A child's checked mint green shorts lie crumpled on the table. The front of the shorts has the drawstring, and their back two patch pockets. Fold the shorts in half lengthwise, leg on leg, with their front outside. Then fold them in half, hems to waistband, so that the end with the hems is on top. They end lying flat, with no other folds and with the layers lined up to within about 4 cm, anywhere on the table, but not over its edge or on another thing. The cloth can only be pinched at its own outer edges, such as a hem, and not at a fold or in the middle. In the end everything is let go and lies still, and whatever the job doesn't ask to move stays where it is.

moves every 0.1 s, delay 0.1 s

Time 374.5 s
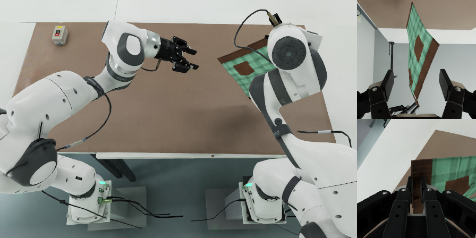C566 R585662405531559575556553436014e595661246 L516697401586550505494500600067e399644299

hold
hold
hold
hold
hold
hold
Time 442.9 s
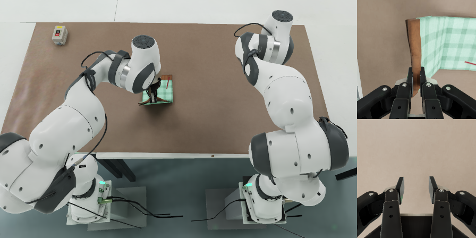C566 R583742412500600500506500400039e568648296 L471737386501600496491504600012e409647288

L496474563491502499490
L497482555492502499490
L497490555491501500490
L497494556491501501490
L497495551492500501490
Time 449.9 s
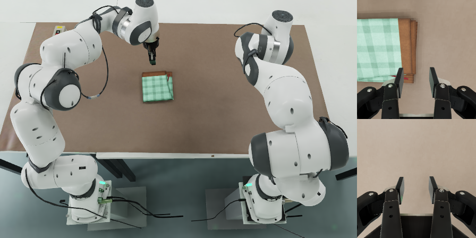C566 R583742412500600500506501400039e568648296 L467757446500600500492500600039e400661351

L500499498
hold
hold
hold
hold
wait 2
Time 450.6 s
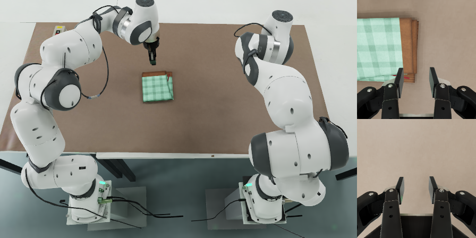C566 R583742412500600500506501400039e568648296 L467756446500600499493501600039e400661351

hold
hold
hold
hold
hold
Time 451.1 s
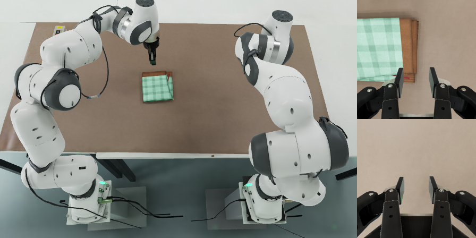C566 R583742412500600500506501400039e568648296 L467756446500600499493501600039e400661351

hold
hold
hold
hold
hold
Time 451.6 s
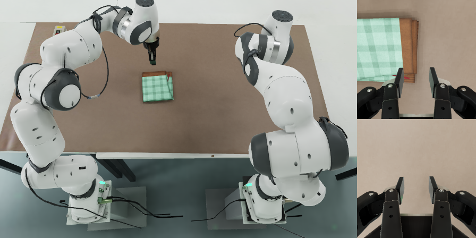C566 R583742412500600500506501400039e568648296 L467756446500600499493501600039e400661351

done
